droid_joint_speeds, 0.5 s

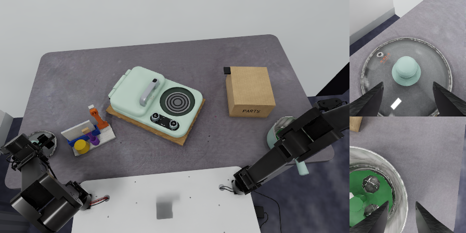R joints -70 101 85 -65 -21 -75, 179 -618 130, 37 -1 -93, 9 -99 5, 31. L joints 45 59 21 -2 2 0, 218 508 74, 55 52 -66, 68 -73 0, 58. Camera -146 -44 865, 50 -3 -87, -9 -100 -1

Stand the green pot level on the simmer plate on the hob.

[-0.05, 0.09, 0.09, -0.08, 0.00, -0.03, 0.65, 0.00, 0.00, 0.00, 0.00, 0.00, 0.00, 0.33]
